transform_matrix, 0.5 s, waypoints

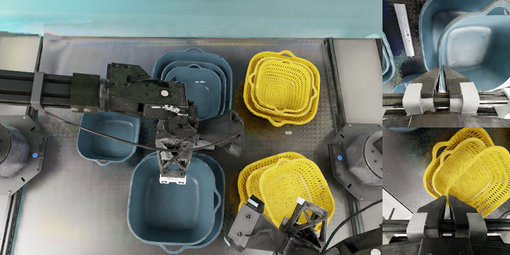R -163 -193 147, 22 -11 -97, 87 -42 24, 2. L -25 33 151, -23 3 -97, -97 2 23, 2. Camera -129 12 716, 29 -2 -96, 2 -100 3
right matrix: 0.434 0.875 0.215 -0.163 0.901 -0.419 -0.113 -0.193 -0.009 0.243 -0.970 0.147; gripper: 0.002
left matrix: -0.030 -0.972 -0.233 -0.025 -0.999 0.023 0.032 0.033 -0.026 0.234 -0.972 0.151; gripper: 0.002

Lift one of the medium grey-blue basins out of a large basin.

right gripper: 0.000
left matrix: -0.030 -0.972 -0.233 -0.026 -1.000 0.030 0.006 0.032 0.001 0.233 -0.972 0.159; gripper: 0.000
